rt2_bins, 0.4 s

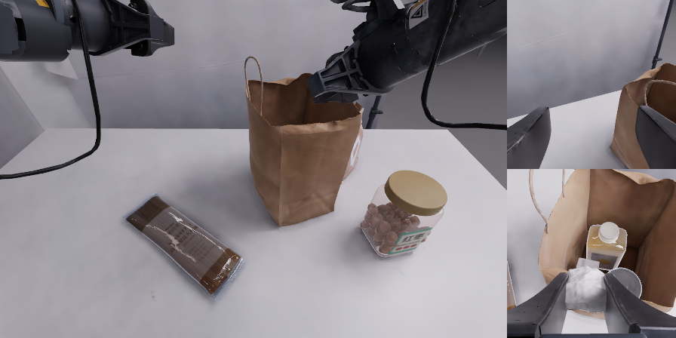R 337 -91 328, 61 41 -68, 55 -84 0, 25. L 373 157 394, 87 -34 -35, -36 -93 1, 61. Camera 10 0 479, 74 3 -67, 3 -100 -2

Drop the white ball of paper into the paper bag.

0 163 143 129 129 128 125 219 128 128 128 128 128 128 96
